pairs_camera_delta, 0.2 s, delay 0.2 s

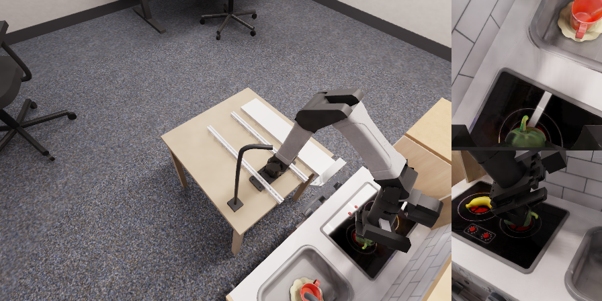R 430 262 692, -9 90 42, -89 -26 37, 42. Camera 743, 0 -56 -83

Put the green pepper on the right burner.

position x=-1 y=+0 z=+1 rotation rx=+0.1 ry=-0.1 rz=+0.2 grip=+17
